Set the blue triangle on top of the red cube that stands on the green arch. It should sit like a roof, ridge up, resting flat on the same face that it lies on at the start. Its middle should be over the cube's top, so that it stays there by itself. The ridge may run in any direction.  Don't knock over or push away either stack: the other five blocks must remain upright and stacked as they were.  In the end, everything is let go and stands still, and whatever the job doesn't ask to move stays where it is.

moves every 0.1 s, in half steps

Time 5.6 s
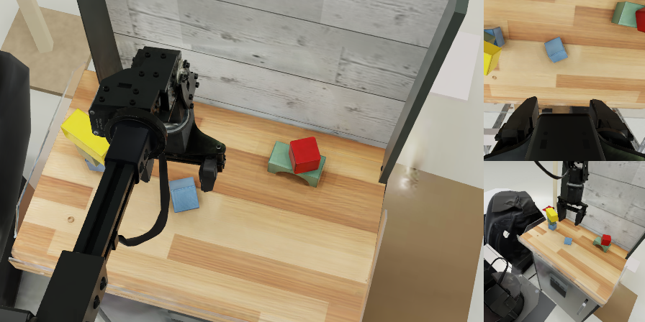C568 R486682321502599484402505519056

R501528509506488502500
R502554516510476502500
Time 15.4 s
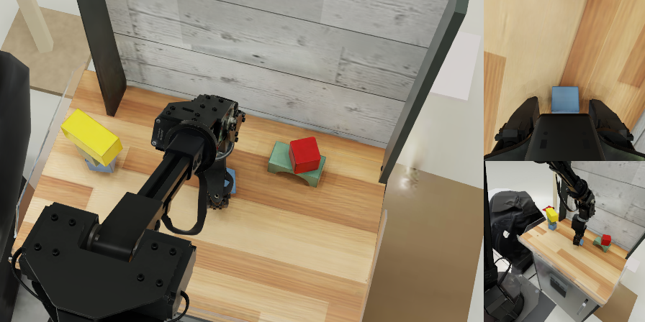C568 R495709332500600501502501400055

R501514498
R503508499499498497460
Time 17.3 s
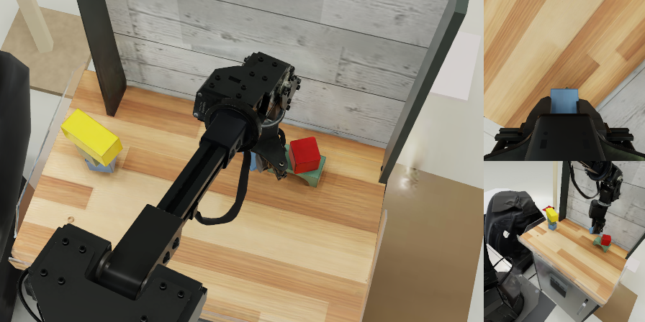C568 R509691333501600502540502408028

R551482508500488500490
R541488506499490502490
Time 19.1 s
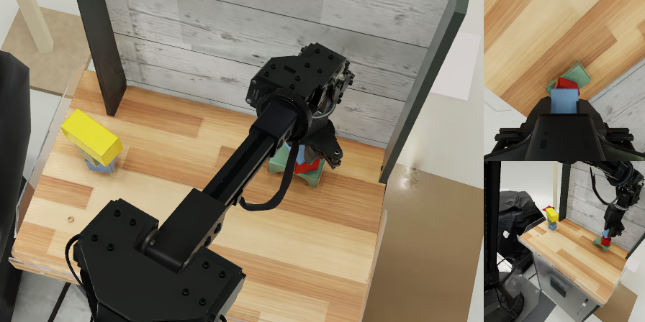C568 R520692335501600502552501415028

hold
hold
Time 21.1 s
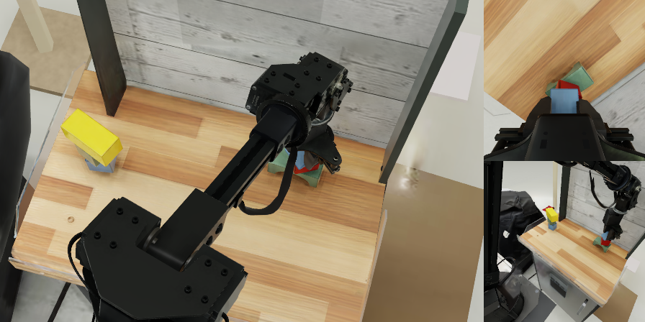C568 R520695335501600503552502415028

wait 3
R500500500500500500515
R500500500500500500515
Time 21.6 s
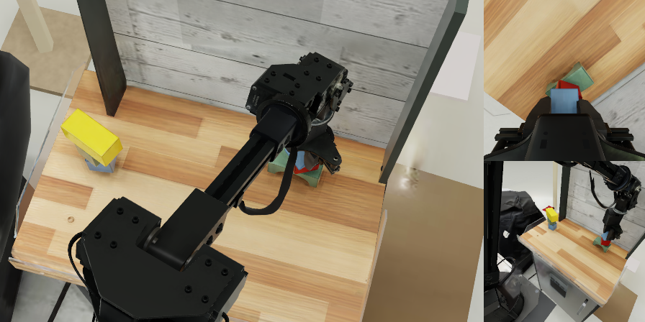C568 R520695335501600503552502415029

R500500500500500500513
hold
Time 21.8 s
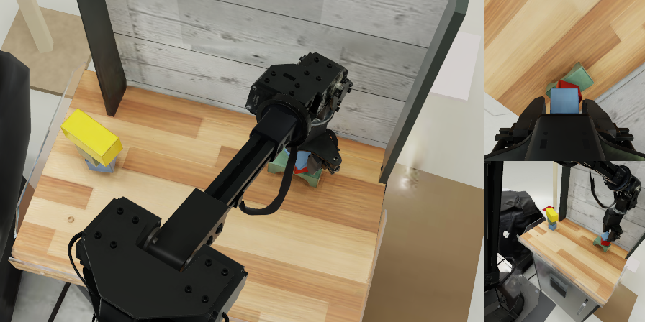C568 R520695335501600503552502415042

hold
hold
hold
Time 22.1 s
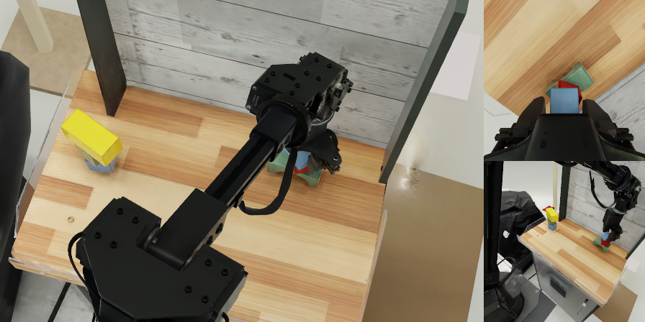C568 R520695335501600503552502415042

R503478503502500501514
R505456509503500499514
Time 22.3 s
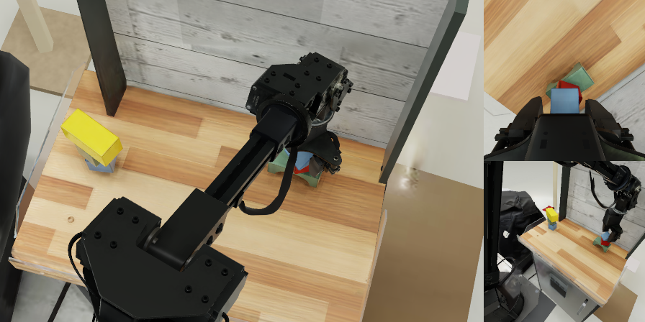C568 R520695335500600502553501415051

R504440506503502497509
R503436503
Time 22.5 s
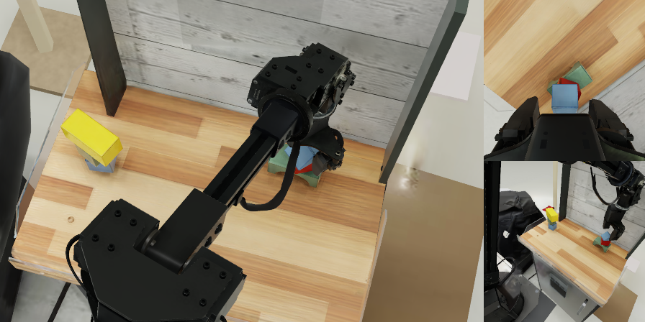C568 R520691335500600501553501415055

R501434503
R501434503
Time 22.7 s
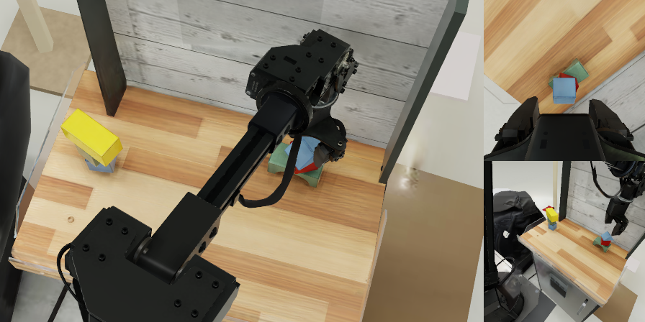C568 R520685335500600502553501415055

R501456503
R502480501
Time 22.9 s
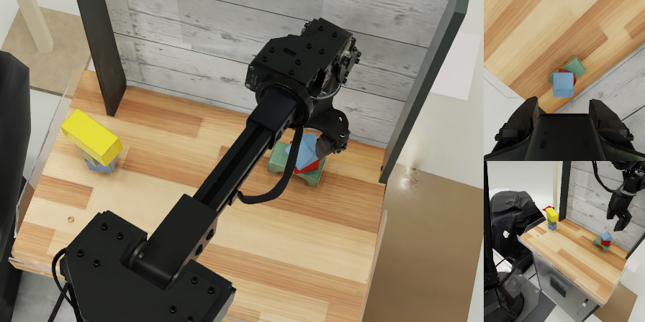C568 R520682335501600502553502415055

R502490501
R502490501
R500492500
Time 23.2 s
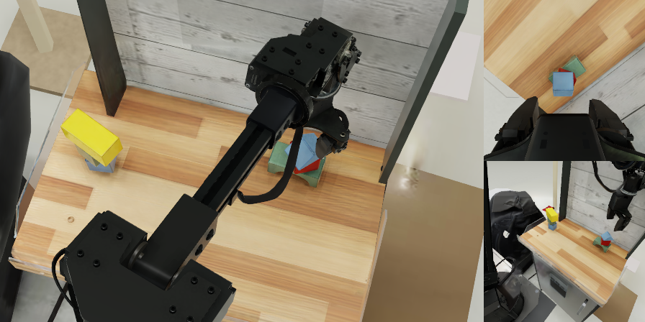C568 R520682335501600503553502415055

R500492500
R500494500
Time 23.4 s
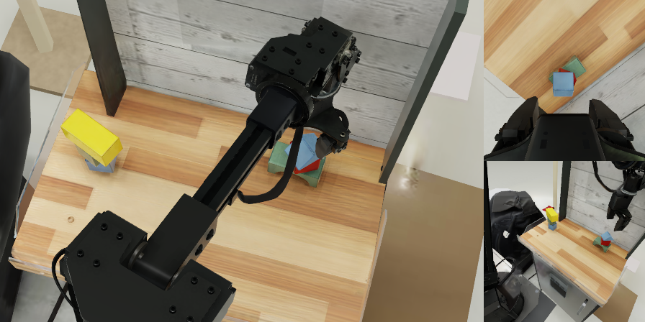C568 R520682335501600502553502415055

R502494501
R502496501
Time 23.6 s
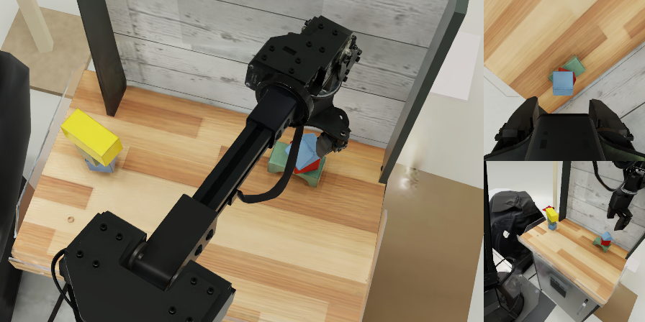C568 R520681335501600503553502415055

hold
hold
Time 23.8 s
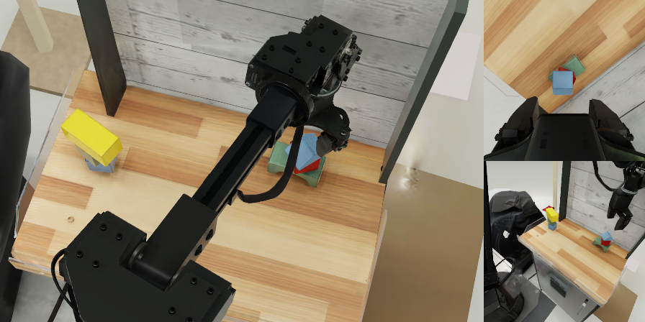C568 R520681335501600503553502415055

hold
hold
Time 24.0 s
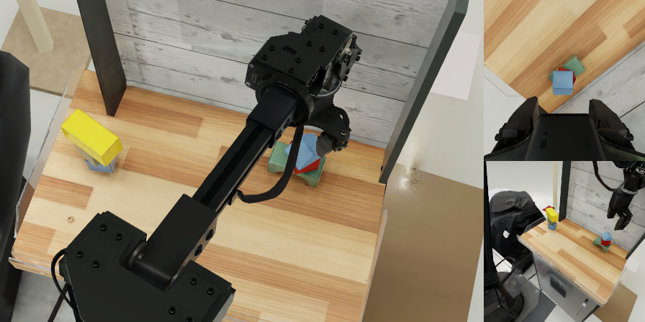C568 R520681335501600503553502415055

hold
hold
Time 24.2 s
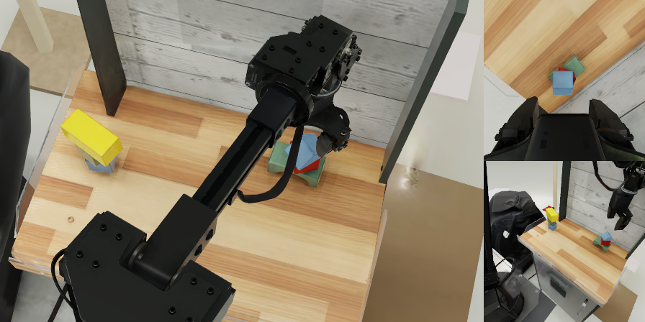C568 R520681335501600503553502415055

hold
hold
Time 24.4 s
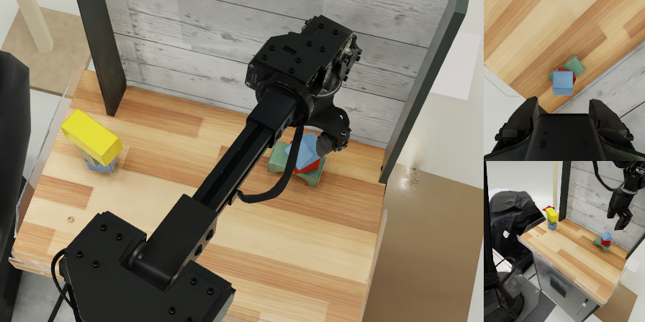C568 R520681335501600503553502415055

hold
hold
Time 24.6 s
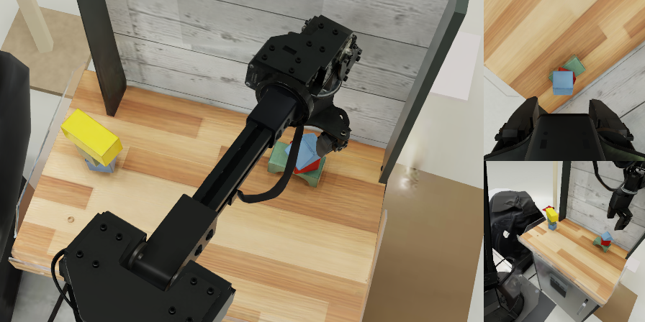C568 R520681335501600503553502415055

hold
hold
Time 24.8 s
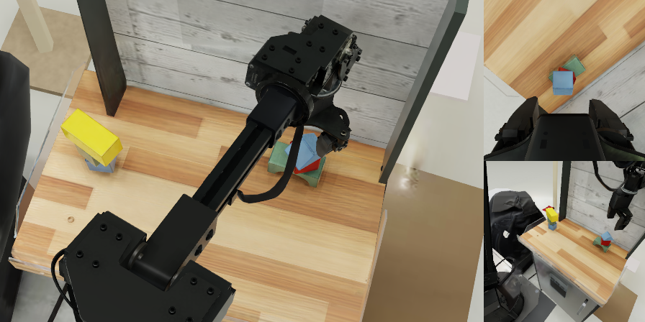C568 R520681335501600503553502415055

done
